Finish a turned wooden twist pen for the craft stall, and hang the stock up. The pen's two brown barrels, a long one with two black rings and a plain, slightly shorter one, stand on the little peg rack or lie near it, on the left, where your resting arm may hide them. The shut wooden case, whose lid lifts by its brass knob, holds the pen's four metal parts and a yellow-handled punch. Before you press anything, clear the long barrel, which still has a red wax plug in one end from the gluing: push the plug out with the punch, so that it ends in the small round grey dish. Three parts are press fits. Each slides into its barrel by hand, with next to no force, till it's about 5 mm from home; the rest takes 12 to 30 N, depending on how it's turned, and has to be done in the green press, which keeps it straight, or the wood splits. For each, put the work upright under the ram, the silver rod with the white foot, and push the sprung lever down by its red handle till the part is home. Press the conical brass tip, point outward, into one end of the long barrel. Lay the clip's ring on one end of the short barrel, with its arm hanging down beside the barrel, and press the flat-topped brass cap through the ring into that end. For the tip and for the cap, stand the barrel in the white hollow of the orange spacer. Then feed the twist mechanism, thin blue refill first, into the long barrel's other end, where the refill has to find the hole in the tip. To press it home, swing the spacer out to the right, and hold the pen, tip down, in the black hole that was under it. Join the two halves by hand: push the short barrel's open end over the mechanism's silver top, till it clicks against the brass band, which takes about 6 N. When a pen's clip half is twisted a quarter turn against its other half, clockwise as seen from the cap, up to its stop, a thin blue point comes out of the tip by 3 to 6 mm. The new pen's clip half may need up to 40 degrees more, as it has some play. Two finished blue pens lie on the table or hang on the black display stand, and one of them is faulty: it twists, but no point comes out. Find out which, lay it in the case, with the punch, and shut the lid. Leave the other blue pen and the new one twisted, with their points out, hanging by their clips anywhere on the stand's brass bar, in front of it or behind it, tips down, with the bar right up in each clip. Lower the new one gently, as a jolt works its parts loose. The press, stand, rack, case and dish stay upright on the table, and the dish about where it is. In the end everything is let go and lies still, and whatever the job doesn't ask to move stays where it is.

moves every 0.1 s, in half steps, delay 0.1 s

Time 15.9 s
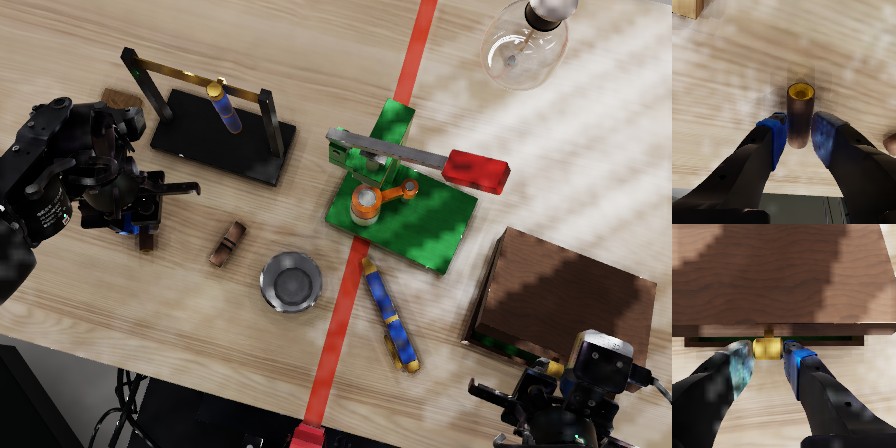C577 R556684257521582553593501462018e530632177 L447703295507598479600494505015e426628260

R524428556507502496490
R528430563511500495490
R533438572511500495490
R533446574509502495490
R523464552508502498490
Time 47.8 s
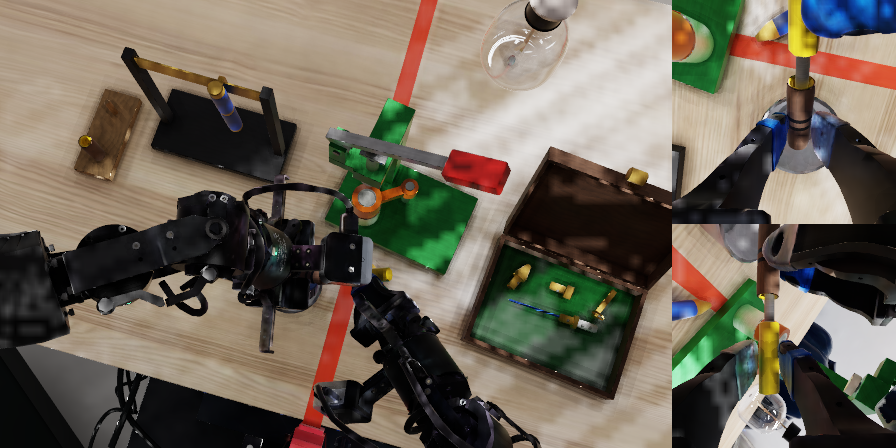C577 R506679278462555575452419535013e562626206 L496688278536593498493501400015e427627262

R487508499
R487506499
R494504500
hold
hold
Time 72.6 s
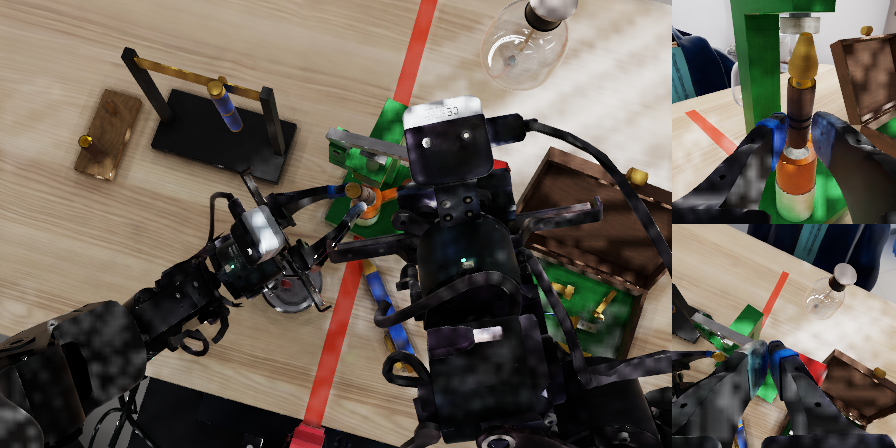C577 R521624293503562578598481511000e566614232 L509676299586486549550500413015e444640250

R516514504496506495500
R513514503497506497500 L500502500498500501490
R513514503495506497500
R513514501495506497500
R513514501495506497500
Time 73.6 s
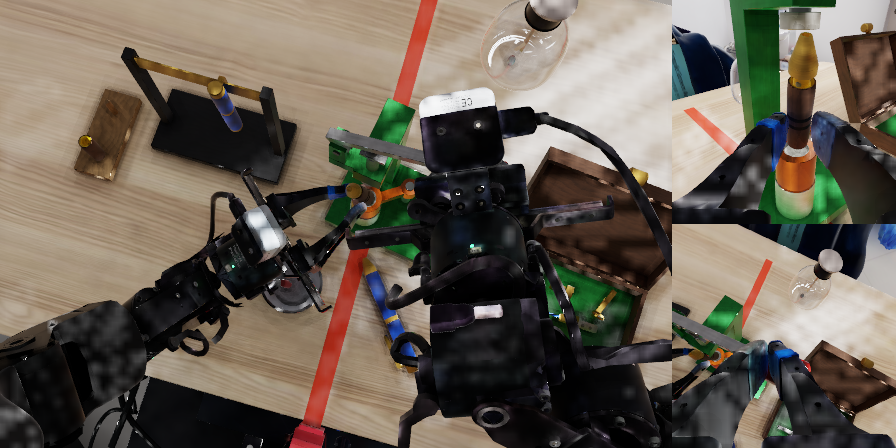C577 R525627294510564576597477507000e566614231 L509677299586487549550500413015e443639250

hold
L501502504496500507490
L501506504490500515490
L497504505490500517490
L495502505490498517490
L497500505491498519490
L499498504491500519490
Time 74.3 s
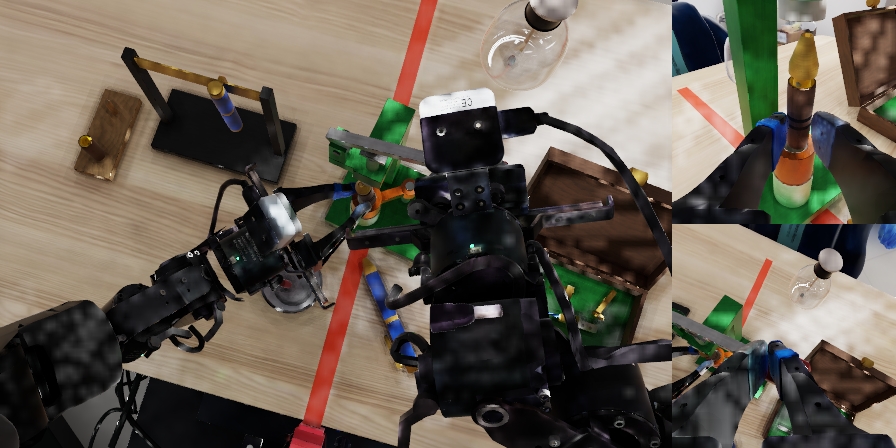C577 R525628294510564576597477507000e566614231 L510679299587503549549499413015e437638249

L499498504491500519490
L500498506491498519490
L497498505494498510490
L495498504
L494502502
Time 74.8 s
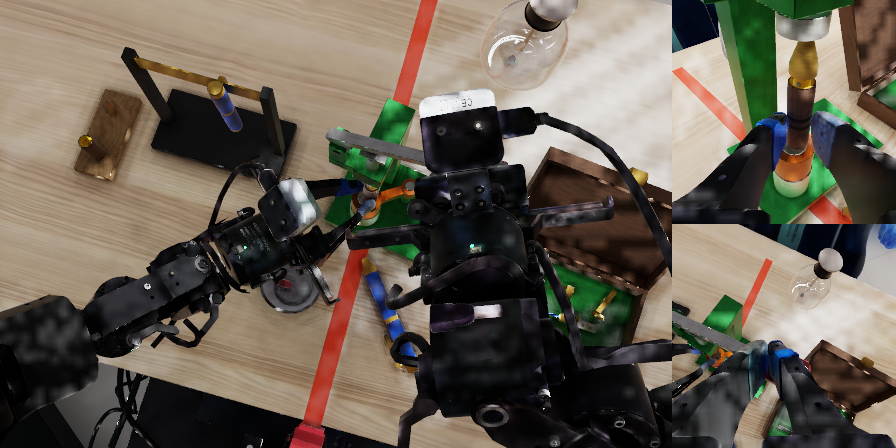C577 R525628294510564576597477507000e566614231 L511678300586518547548499412015e431637249

L497500503
L497500503
L497500503
L497500503
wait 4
L498500501502498501490
L496500501
hold
hold
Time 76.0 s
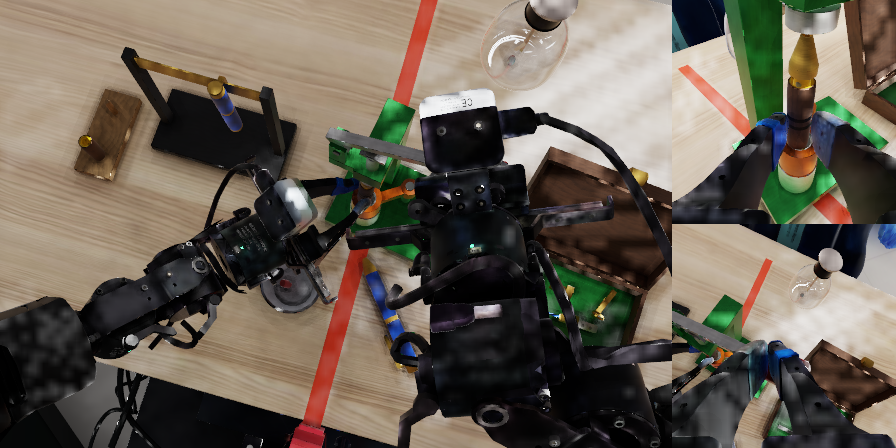C577 R525628294510564576597477506000e566614231 L510679300585519549550500413015e431637249

L502502499
L502506499502500499490
L504508499
L506510498
L505508496
L503508497
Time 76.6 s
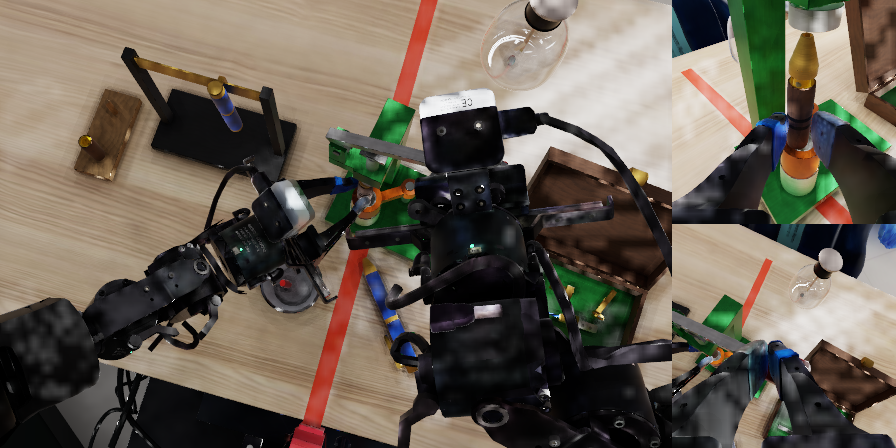C577 R525628294510564576597477506000e566614231 L510679300585516550551500414015e432637249

L501508498
L501508498
L501508498
L501506498
L499506498
L499506498
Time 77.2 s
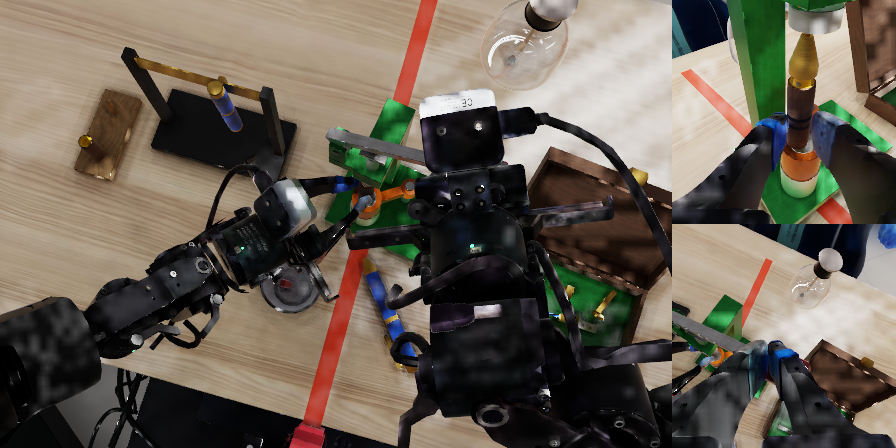C577 R525628294510564576597477506000e566614231 L510679301585516550550500414015e432637249

L499500498
L498494499
L499494496
L498496494500502500490
L501498496
hold
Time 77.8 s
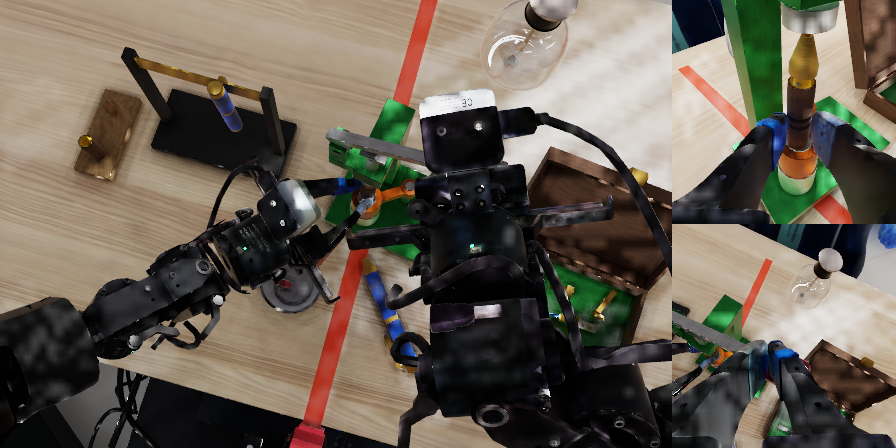C577 R525628294510564576597477506000e566614231 L511679300585519549550501413015e431637249

L500494500
L500494500
L500494500
L501494502
L501494502
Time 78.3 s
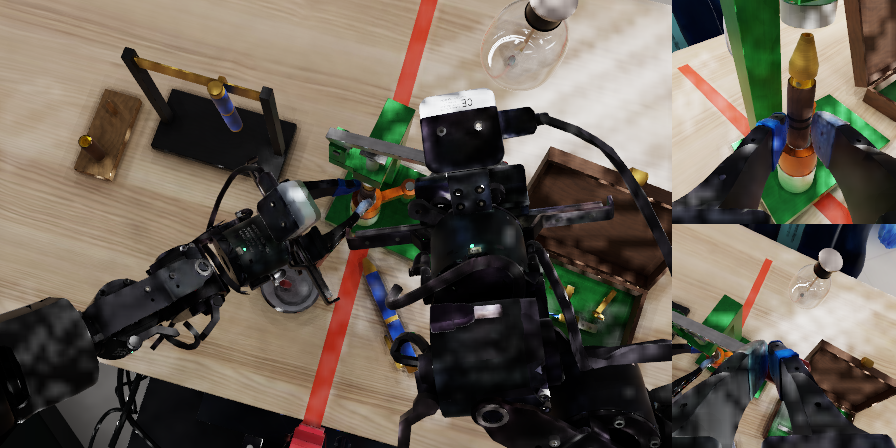C577 R525628294510564576597477506000e566614231 L511679300585519549550501413015e431637249

L500494500
L500496500
L500496500
L500496500
hold
hold
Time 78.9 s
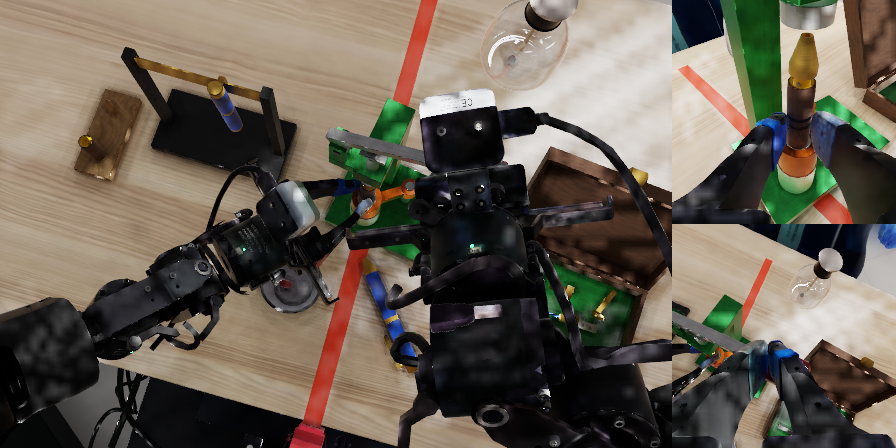C577 R525628294510564576597477506000e566614230 L511679300585519549550501413015e431637249

R509520495499504504500
R520540490500506508500
R525548485500512515500
R524546483499514517500e490542441
R517542485496512516500
R515538487495510512500
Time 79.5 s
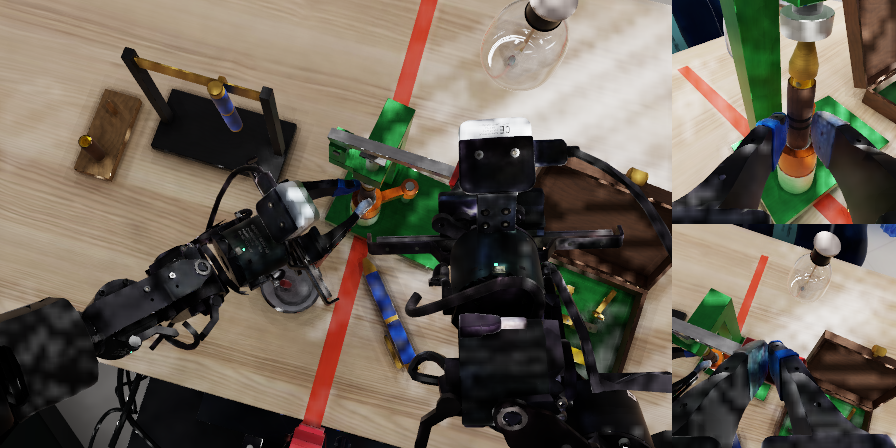C577 R530636293510563577599487498000e565621220 L510679300585518549550501413015e431637249

R512536490497510511500
R511538489497512511500e474538459
R509544487493512512500e468540459
R506556484490510515500
R504548484489506511500
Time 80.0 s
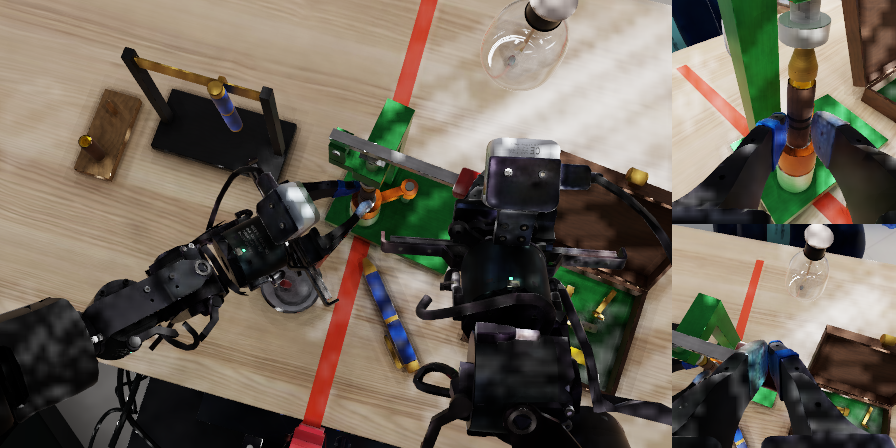C577 R533639293511560579599495490000e561627213 L511679300585519549549501413015e431637249

R499532488492504508500
R500526494496504509500e464530477
R500530494494506510500e457534473
R499530488492506508500
R496534487490504507500
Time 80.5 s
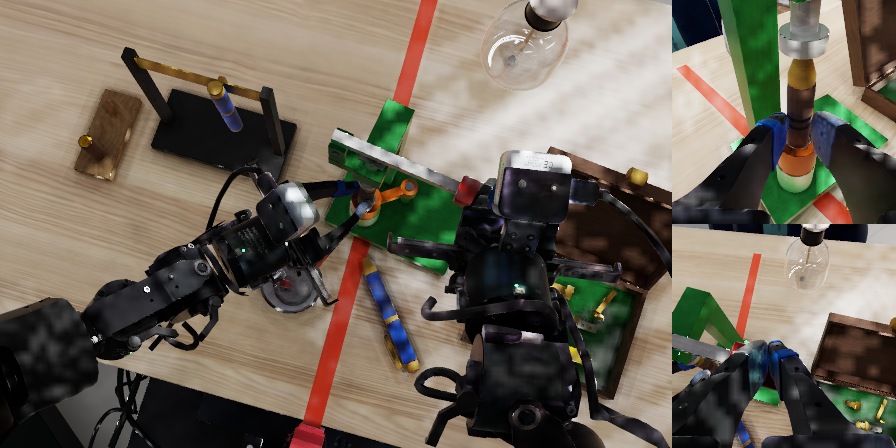C577 R534643292511560579599501485000e555632208 L510679299585519549549501413015e431637249

R496540487488502508500e467520480
R498544486488504510500e458526476
R497550482485506513500
R495548481482502509500
R495548481481500505500e487506489
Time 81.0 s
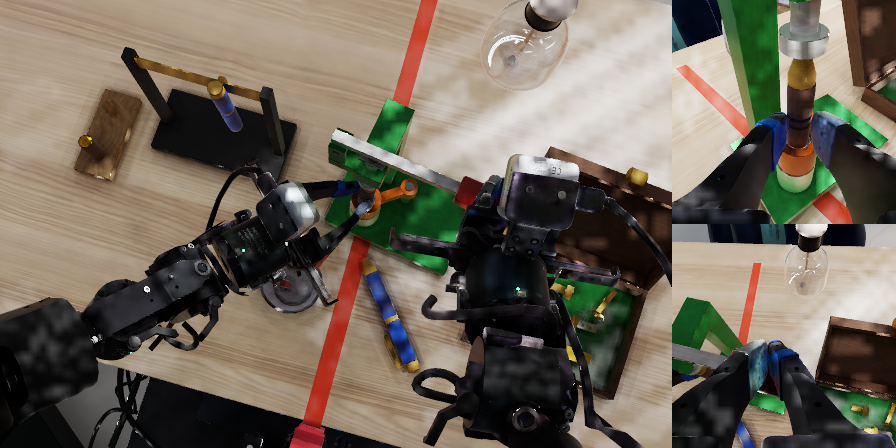C577 R534643293512557581598505483000e550635205 L510679299585519549549501413015e431637249

R494546479481500505500e487506491
R494548479479500506500
R492548479479500506500
R492548479479500506500
R492548479479498506500
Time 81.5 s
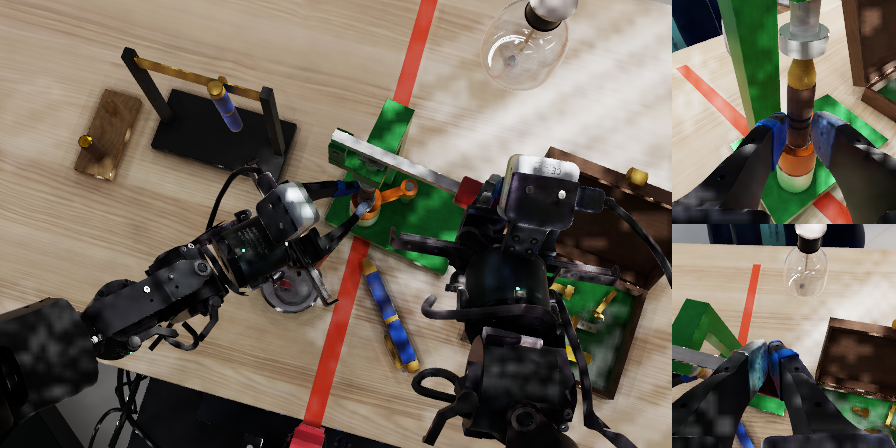C577 R535643293512556582598505482000e549636205 L510679299585519549549501413015e431637249

R492546479479498506500
R492546479479498506500
R494546479479500506500
R488520480478490496500
R485492483477482484500
R476468490481476476500
R470444504491474476500e508492564
R467428515499474475500e501490579
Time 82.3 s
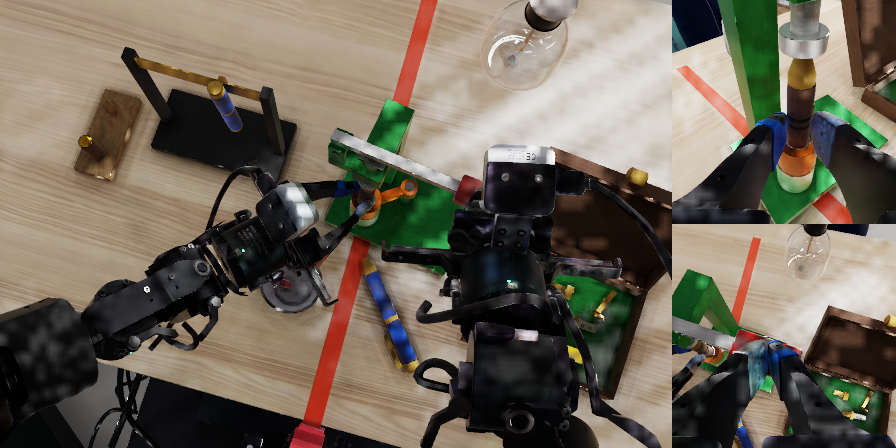C577 R532641291511566574599491493000e553633212 L510679299585518549549501413015e431637249

R463424523502476477500
R468436519502484485500
R497446513501494483500
R520446505497494488520 L498498501505500488490
R534446501495492495520 L496494499512500478490
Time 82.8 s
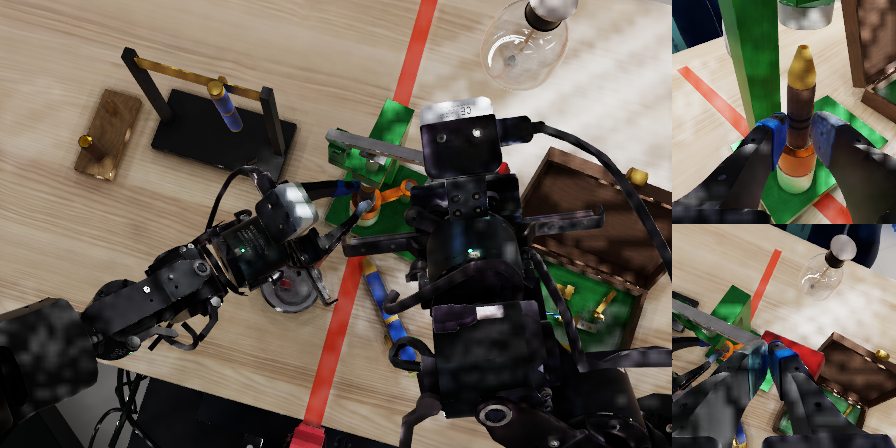C577 R525629293507569572598480509005e566616228 L510678300586514549550501413015e432637249

R552456492490498501518 L495500497512498478490
R565470480485502504506 L499498496511500478490
R565476482486504502500 L501496496508500483490
R562500478487512499500 L502496499508500485490
R559522473486518496500 L501492498510500483490
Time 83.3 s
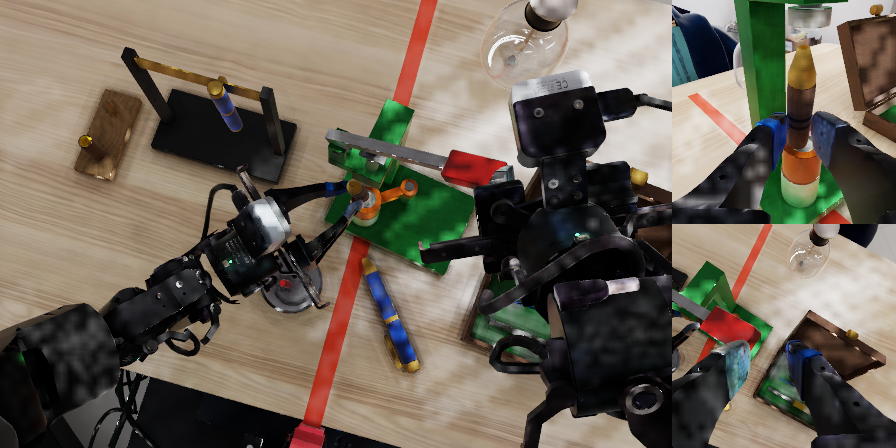C577 R537624289505577563598484512023e573606223 L508677299586495551551501414015e438639249

R559536467484522494500e519470457 L501494498508500483490
R559540465482522495500e517468458 L505498496504502491490
R563538466484522494500 L506500500
R562534468486522494500 L506498500
R553546466484524496500 L485496490501500498490
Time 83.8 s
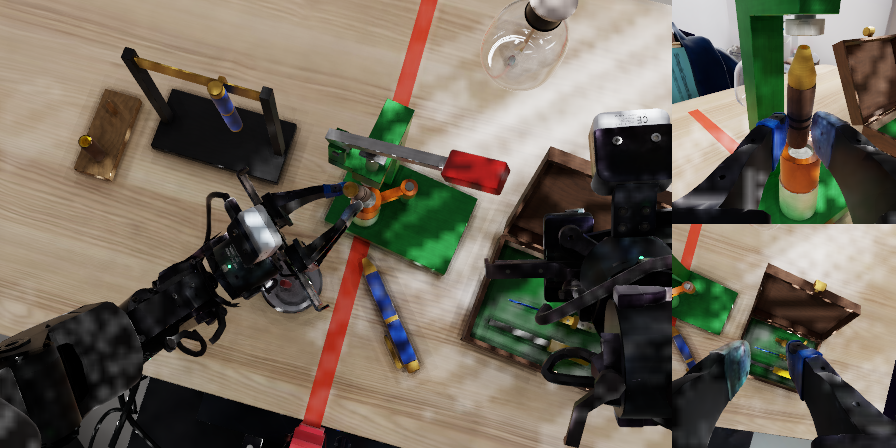C577 R551632281519584551598480497023e576601214 L508676299585486550551500414015e442640249

R548554470485526498500 L467494480
R544556471485524500500 L456496475501500498490
R539562477488524501500 L452504478493496504490
R534568480490526501500 L456508483486492508490
R528572480488526503500 L456508485482490509490
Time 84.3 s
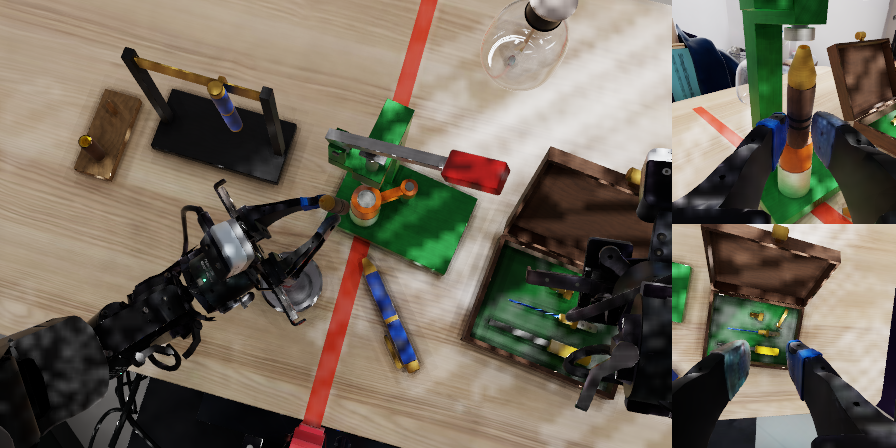C577 R563645275529589536595478477023e576602209 L501675295585486550551498414015e435639246

R519576486491524505500 L463510487480490510490
R512580490493526506500 L471510492479490512490
R504586486493528510500 L474510495479490512490
R497556488496516509500 L482506497487494506490
R502554491496516507500 L482506497488494508490
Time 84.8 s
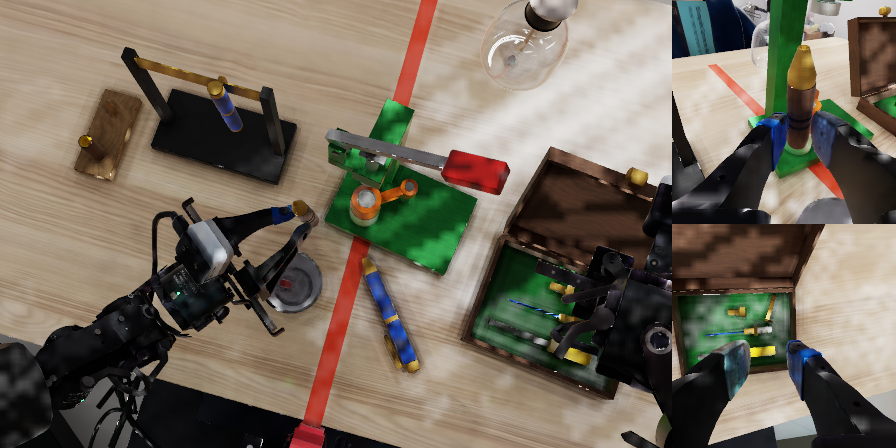C577 R568663271533591524588479458023e570616208 L494677293581504558558488420015e423635241

R509562495497522505500 L481510497482492511490
R509578493496528507500 L476508496480492512490
R500552494498518507500 L482506497488494508490
R503550495497518505500 L482506497488494508490
R510560499499522504500 L481508497482492509490
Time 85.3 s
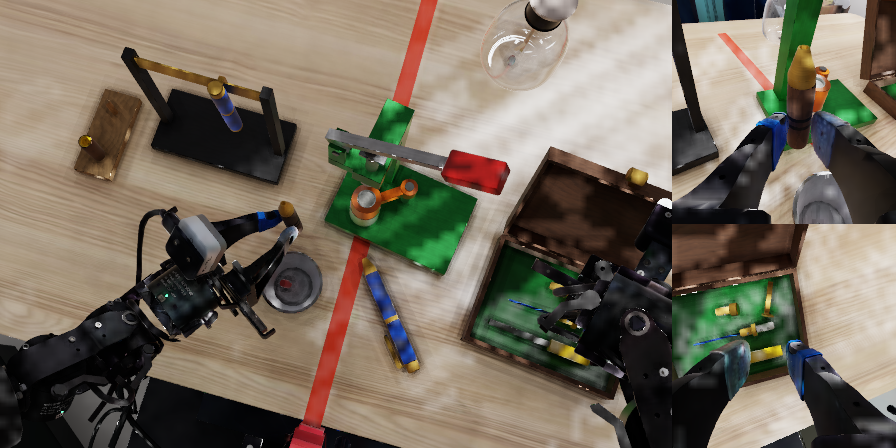C577 R571675270534592517581480445023e563625208 L491679293577517561563483425015e418633239

R509578493498526507500 L477508498480490512490
R502550493497518505500e456536506 L485504498488494508490
R499550496497510505500e454536505 L481508497482492509490
R498564501500506506500 L472514495473488516490
R496550495497504505500 L465512495470486519490e477482486
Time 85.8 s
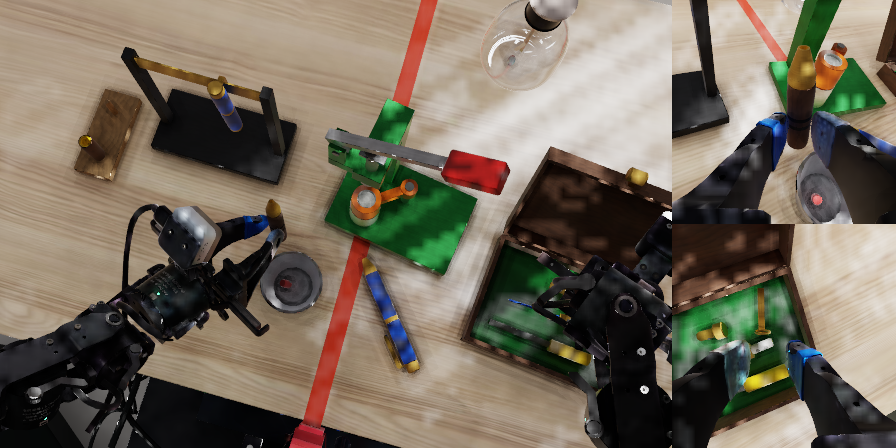C577 R574689270535593511573480435023e554633209 L486682292570535562571477433015e414630238

R495520497 L467510495469488517490e480482489
R497500505e473514501 L465512493469486517490
R497498505e469518500 L465514493468486519490
R490502503 L468512497470486519490
R492504500 L468508498471486516490
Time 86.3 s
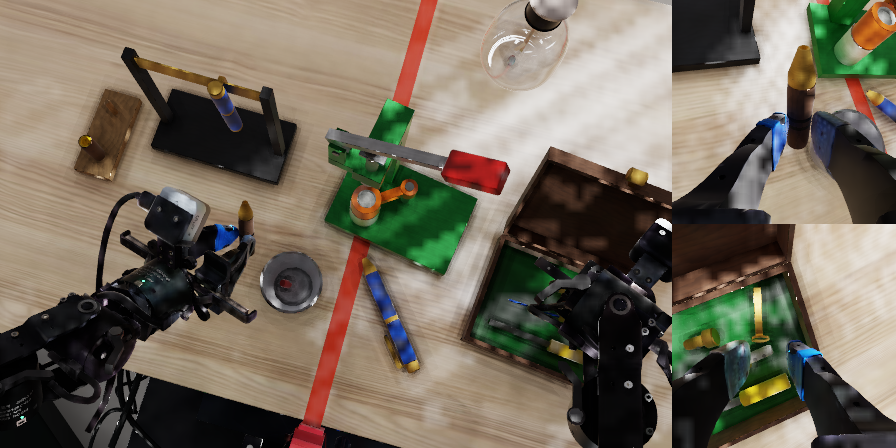C577 R574693270535593510572480434023e549636210 L478687290555563555582472450015e410626237

L469508500469486517490
Re475512501 L468508503470486519490
Re471514502 L470506504472486518490
R493502498 L470506504473486516490
R497502497 L470506504473486516490
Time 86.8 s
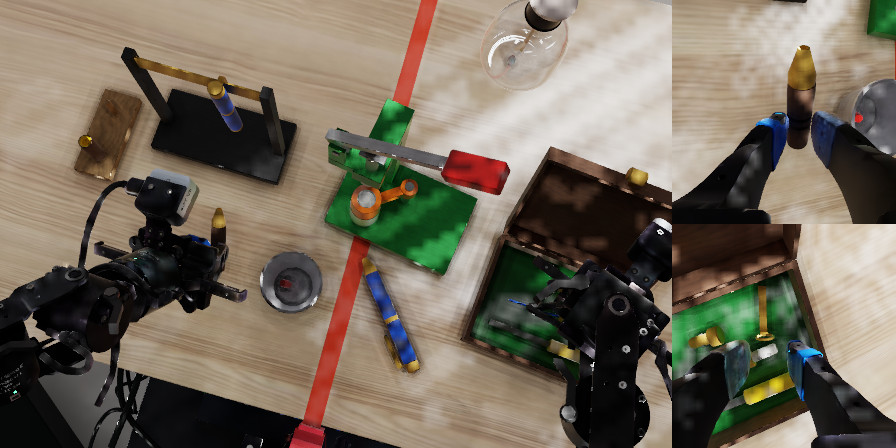C577 R573693270534594510573481434023e546638211 L469691287536586537592475470015e409624241

L468508505472486518490
L469508507472486518490
Re476510503 L469508507471486516490e519514515
Re474510503 L471510502469486517490e523518516
R494502502 L473510501469484517490
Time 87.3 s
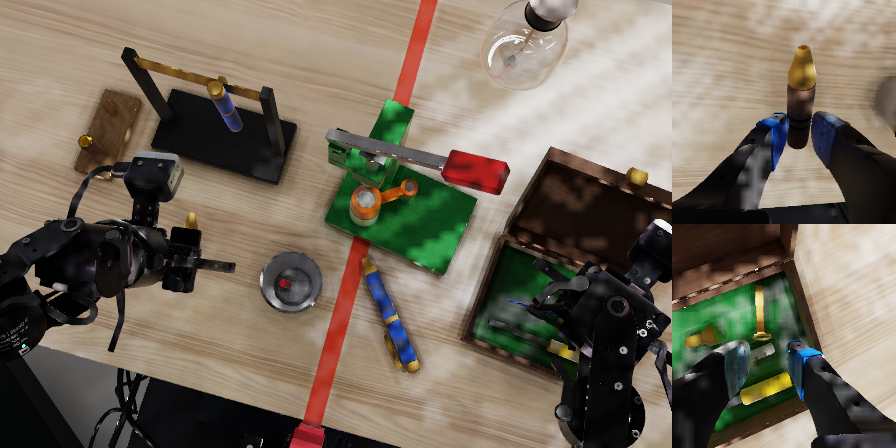C577 R573693270534594510573481434023e544638211 L460694285517598513598484487015e412625246

L476510503469484517490
R504498499 L474510505471484516490
R504498499 L476516503473486516490
Re482506503 L478518504475488515490
Re480506503 L484516502480492512490
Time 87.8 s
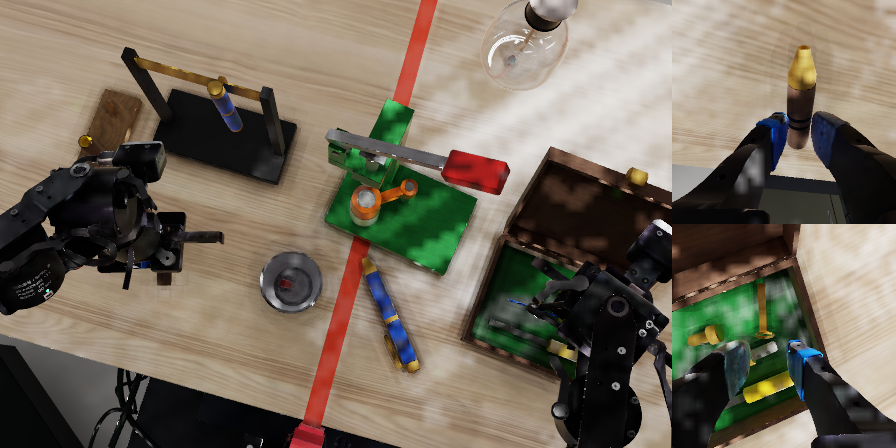C577 R574693270534593510573481434023e542639211 L454697284504599490600496501015e416626252

R496502499 L495514505491496505490e522514506
L501516504e515516496
L506518498
L502518493
L501518496
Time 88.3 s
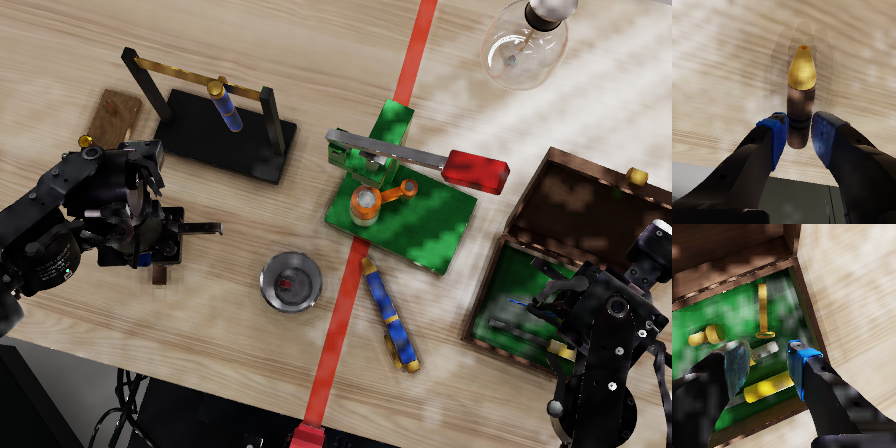C577 R573693270534594510573481434023e540640211 L452701285500599484600500503015e420629254

L503518497
Re485504504 L503512497
Re487504504 L503506497
R496502501
L501502498498498501514
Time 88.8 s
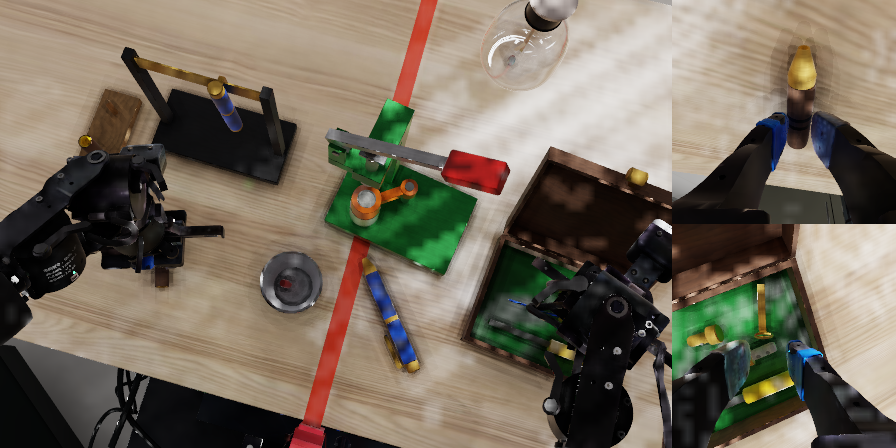C577 R573693270534594510573481434023e539640212 L452703285500599484600500504015e422630253

L501502498498498501507
hold
hold
hold
hold
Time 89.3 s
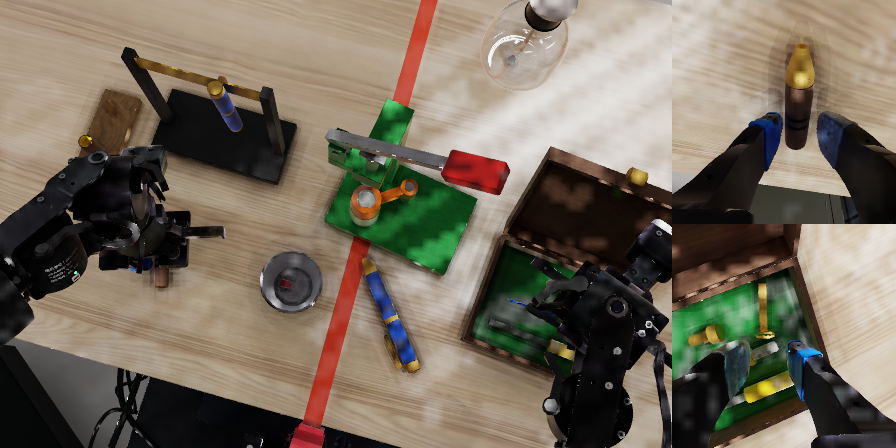C577 R573693270534594510573481434023e539640212 L452703285501599484600500504023e422630253

hold
L500500500500500500507
L500500500500500500507
hold
hold
hold
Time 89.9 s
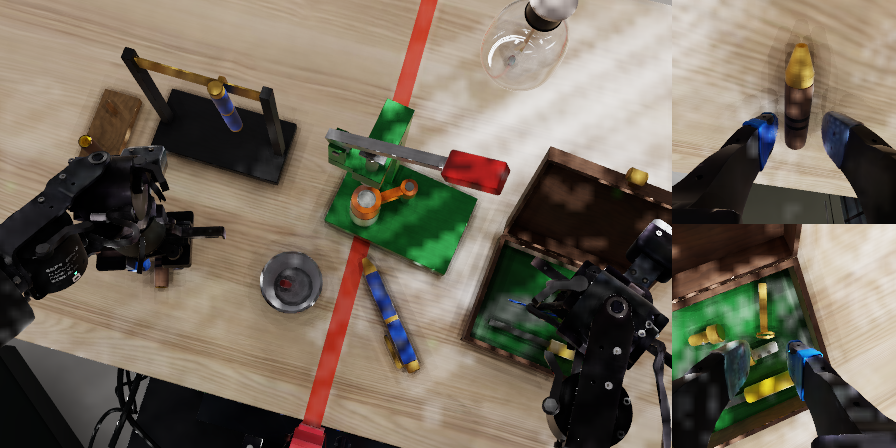C577 R573693270534594510573481434023e538640212 L452703285501599484600500504029e422630253

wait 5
R501512502
R502524501502502499500
R501528502
R498520501
R499516502
R501514504
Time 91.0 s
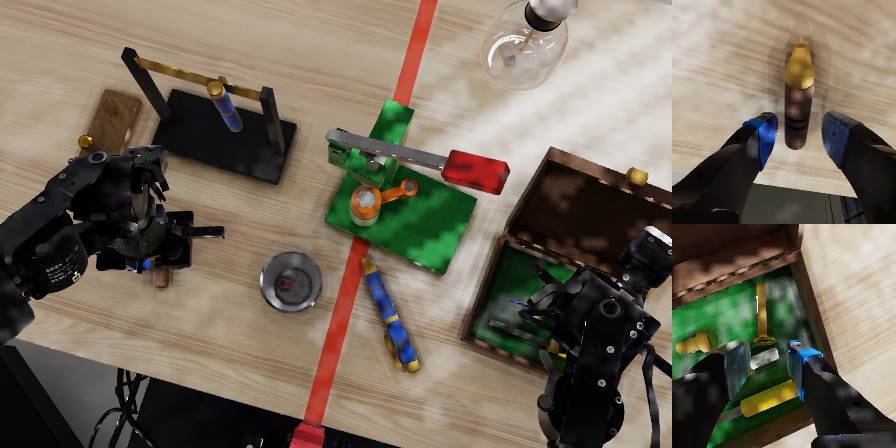C577 R573698269534593510572480433023e538640213 L452703285501599484600500504029e422630253

R501514504
R501514504
R501514504
R499508502
hold
